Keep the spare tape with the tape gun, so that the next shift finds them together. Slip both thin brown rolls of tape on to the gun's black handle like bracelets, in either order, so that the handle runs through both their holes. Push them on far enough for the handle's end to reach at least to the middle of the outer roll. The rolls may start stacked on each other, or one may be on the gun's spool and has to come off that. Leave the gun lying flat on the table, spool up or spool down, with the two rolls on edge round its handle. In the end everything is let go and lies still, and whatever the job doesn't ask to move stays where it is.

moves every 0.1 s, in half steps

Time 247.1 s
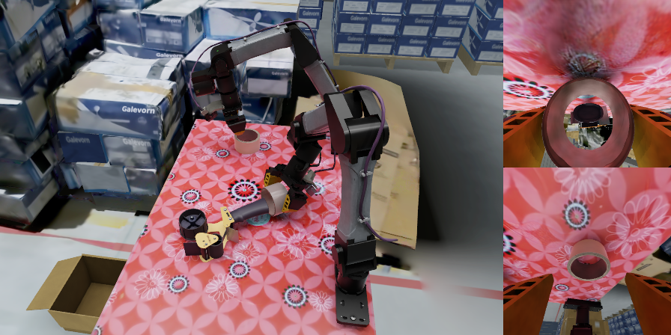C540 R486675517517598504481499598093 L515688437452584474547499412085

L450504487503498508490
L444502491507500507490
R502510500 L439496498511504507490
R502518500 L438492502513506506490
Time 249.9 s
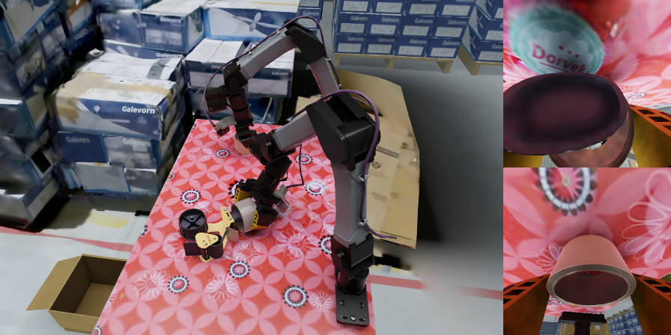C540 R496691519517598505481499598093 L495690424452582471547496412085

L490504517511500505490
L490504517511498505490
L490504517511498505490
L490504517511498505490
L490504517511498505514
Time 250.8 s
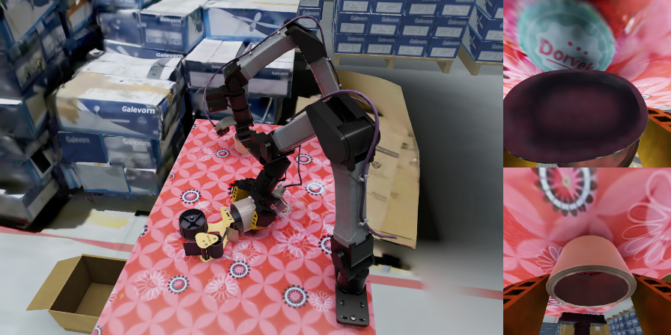C540 R496691519517598505481499598091 L493690425450582473547499412093

R500500500500500500489 L503482506
R500500500500500500492 L504468503500502498500
R500500500500500498493 L506452501
R500500500500500500493 L508428501499500496500
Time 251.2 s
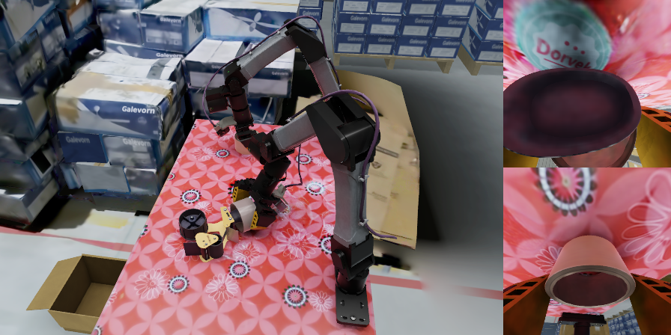C540 R496691519517598505481499598089 L494689425451582472547498412093

L510408503
R500494500 L511396507508492499500
R500488500 L515398504512486500500
R503472492497500506490 L516410502520474501500
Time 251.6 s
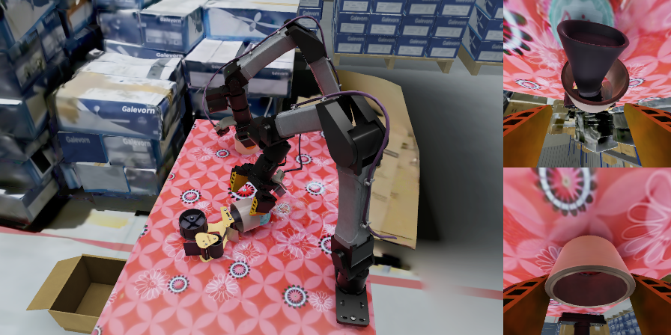C540 R496691519517598505481499598089 L493678427450582473550502413093

R506456483494498513490 L516420498525466503500
R511448464489496526490 L515428494529460502500
R513446448487496536490 L511428492531456504500
R510456426482494543490 L511428488533452504500
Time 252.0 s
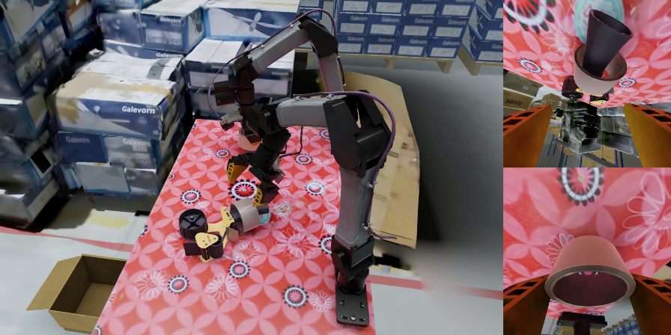C540 R499686517509600504479498598089 L493670427452584475563513423093

R503468417480496547490 L510426487535452503500
R498476409476498550490 L512426482535452503500
R495478406473500552490 L511426480535452503500
R491476402471500556490 L511428478535452503500
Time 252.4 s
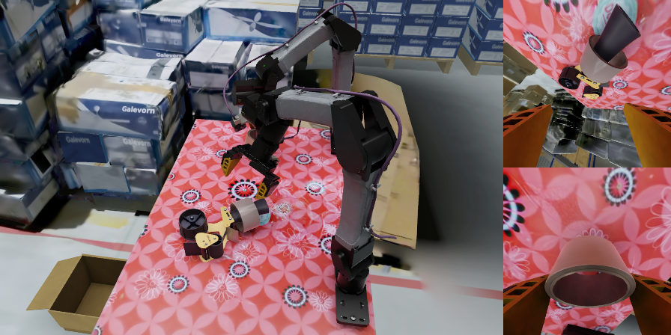C540 R505683506490600499472498596089 L492662425454586477578526443093

R484472399468502559490 L511428478535452503500
R480470400468502561490 L511430476535454503500
R476468398468502561490 L511432476535454503500
R475466401468502561490 L511432474535454503500
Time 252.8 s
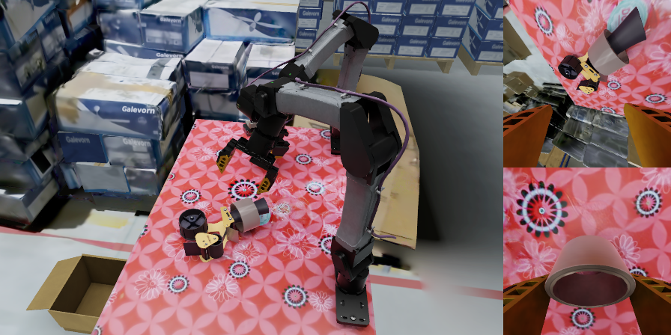C540 R511684492467593486466502594089 L491654421457588479588536469093

R473464403468504563490 L511434474535454503500
R473460403466506565490 L511434474535456505500
R473454401465506567490 L512436472535456505500
R470448399463506568490 L512436470535456505500
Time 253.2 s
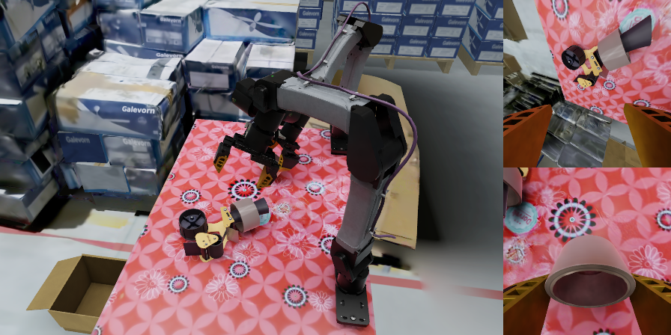C540 R514685479448583477460500592089 L491648417459589482591541494093

R470446399461506568490 L510436470537454505500
R474448399458506566490 L508438471537454505500
R477450400458506564490 L508440471537456507500
R478450400458508564490 L508442469537456507500
